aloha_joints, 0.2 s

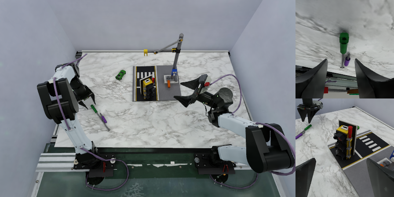R joints 8 75 22 61 -53 5, 303 -123 199, 49 87 8, 87 -49 1, 85. L joints 16 116 86 -70 4 -23, 299 366 50, -15 -10 -98, 65 -76 -2, 44. Camera -108 40 840, 49 -1 -87, -1 -100 0
[0.277, 2.029, 1.507, -1.225, 0.075, -0.409, 0.52, 0.133, 1.312, 0.380, 1.067, -0.931, 0.087, 0.99]

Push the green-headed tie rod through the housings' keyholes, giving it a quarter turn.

[0.276, 2.014, 1.515, -1.235, 0.101, -0.361, 0.53, 0.133, 1.312, 0.380, 1.067, -0.931, 0.088, 1.00]
